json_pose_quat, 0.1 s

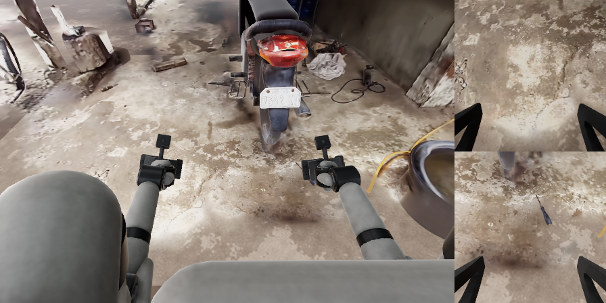R 592 -270 499, 75 -12 -66, 1 -98 19, 89. L 597 289 503, 75 13 -65, -1 -98 -21, 89. Base. Camera 63 61 1120, 70 0 -72, 0 -100 0
{"right": {"position": [0.592, -0.270, 0.499], "rotation": [0.084, 0.909, 0.044, 0.406], "gripper": 0.089}, "left": {"position": [0.597, 0.289, 0.503], "rotation": [0.094, -0.907, 0.049, -0.408], "gripper": 0.089}, "base": [0.000, 0.000, 0.000]}

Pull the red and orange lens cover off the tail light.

{"base": [0.010, 0.003, 0.000]}
